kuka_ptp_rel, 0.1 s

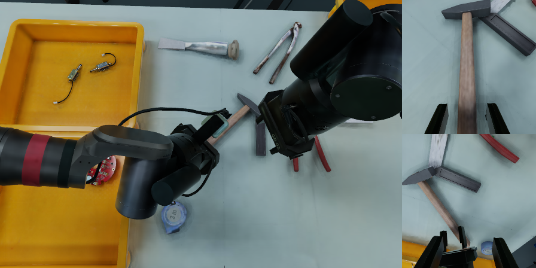R joints -49 -46 35 -116 -61 95 41, 281 -118 142, -7 19 -98, -93 -36 0, 54. L joints -64 44 -88 -108 7 48 26, 289 7 33, 39 -41 -83, -73 -68 -1, 45. Camera 142 34 612, 29 -3 -96, 0 -100 3

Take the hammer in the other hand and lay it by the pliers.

L: PTP_REL {A1 0.09, A2 0.00, A3 -0.02, A4 0.06, A5 -0.13, A6 -0.06, A7 -0.02}
L: GRIP(45.8)
